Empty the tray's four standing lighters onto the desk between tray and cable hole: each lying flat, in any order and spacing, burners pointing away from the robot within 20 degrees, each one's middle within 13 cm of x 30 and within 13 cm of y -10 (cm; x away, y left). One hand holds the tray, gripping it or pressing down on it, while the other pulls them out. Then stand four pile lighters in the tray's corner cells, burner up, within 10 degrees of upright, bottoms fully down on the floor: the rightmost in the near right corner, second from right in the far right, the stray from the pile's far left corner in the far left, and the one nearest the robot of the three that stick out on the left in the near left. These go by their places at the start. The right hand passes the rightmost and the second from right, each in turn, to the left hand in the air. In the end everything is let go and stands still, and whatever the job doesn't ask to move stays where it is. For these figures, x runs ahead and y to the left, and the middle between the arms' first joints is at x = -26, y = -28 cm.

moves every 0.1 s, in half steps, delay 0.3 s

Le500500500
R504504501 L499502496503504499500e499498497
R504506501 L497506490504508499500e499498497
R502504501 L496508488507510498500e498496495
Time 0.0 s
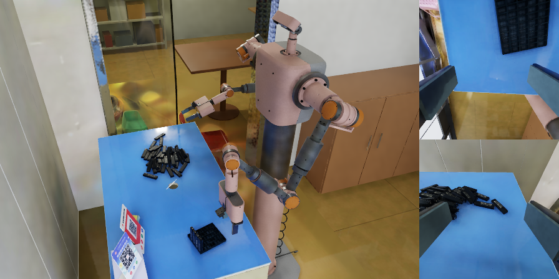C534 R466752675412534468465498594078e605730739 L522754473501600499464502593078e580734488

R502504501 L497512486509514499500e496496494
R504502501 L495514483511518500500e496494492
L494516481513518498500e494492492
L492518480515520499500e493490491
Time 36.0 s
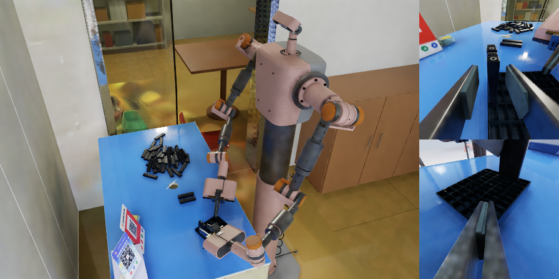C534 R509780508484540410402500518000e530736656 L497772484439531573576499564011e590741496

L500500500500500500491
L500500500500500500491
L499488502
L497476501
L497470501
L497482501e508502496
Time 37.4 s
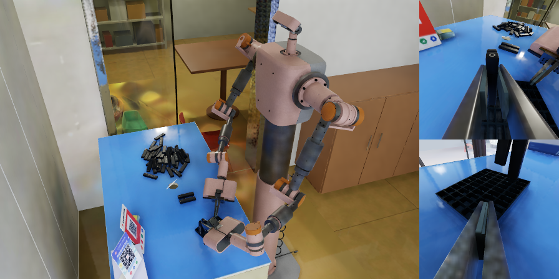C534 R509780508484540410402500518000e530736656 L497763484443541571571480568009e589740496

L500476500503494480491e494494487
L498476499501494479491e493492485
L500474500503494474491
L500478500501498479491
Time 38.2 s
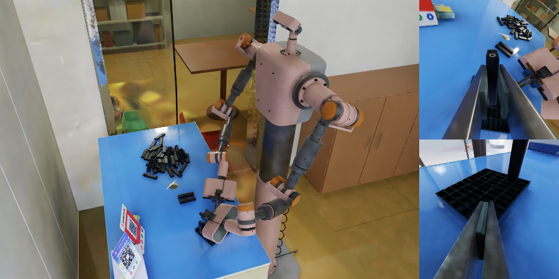C534 R509780508484540410402500518000e530736656 L497755485453554570556458571009e583737493

hold
L493498508501500496491e496498499
L475500529507502492491e487492495
L454502556514504484491e475484493
L441504583520506473491e462476488
L432508605521508465491e452468487
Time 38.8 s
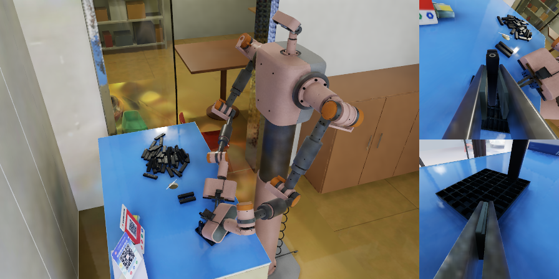C534 R509780508484540410402500518000e530736656 L496755486454554570555455570009e581735493

L434516619520506456491e446460485
L443526622516504449491e443454486
L458538617510502442491e441450487
L472550602503496439491e441446487
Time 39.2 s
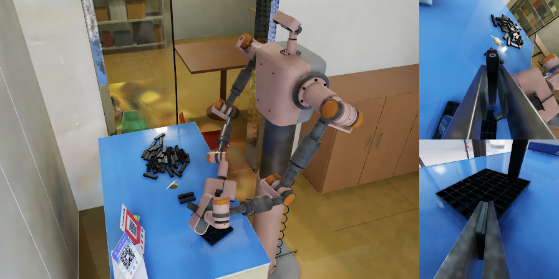C534 R509780508484540410402500518000e530736656 L482757506470552580542432560009e573730490

L484558581496492439491e446446489
L494562557491490443491e450446493
L500560534486486450491e457452495
L505554515483486458491e467460497
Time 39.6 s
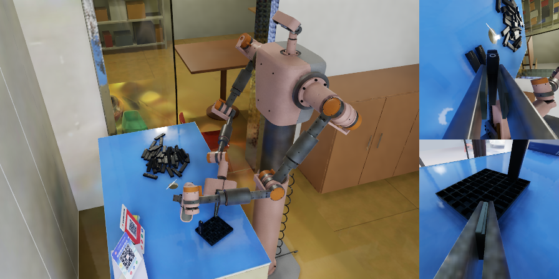C534 R509780508484540410402500518000e530736656 L476766527491557581505419558009e562720488

L506542502486488469491e475468498
L503524499492492482491e485480499
L501510498496498494491e494492500
hold
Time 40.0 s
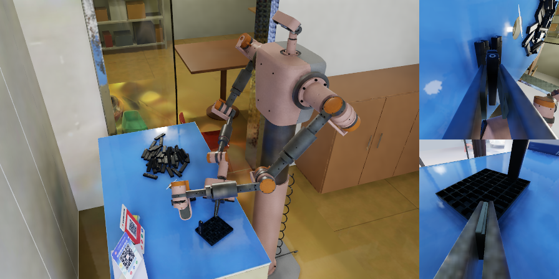C534 R509780508484540410402500518000e530736656 L476777531502566575475428564009e555712487

hold
hold
hold
L500508500
